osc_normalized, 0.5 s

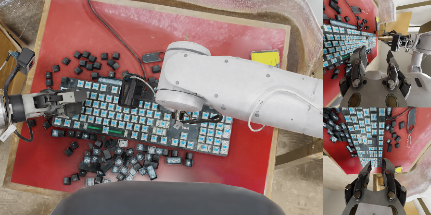R 395 -28 125, 8 -1 -100, 99 -11 8, 29. L 376 185 166, 30 -90 -31, 0 -32 95, 54. Camera 187 0 987, 21 1 -98, 7 -100 0

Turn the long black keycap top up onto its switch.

done
